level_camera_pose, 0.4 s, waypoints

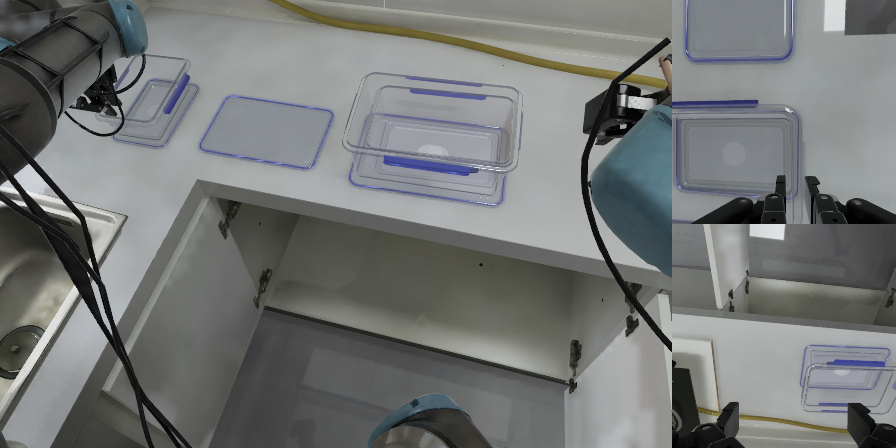R 270 395 348, 9 87 49, -98 0 19, 87. L -488 696 766, 4 99 15, -26 16 -95, 19. Camera 813, -6 83 56, 100 7 0
R568599337509587549402500519087 L378674441504599515474516405019

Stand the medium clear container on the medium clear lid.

R568599337509587549402500519088 L416672448509599512437515423019
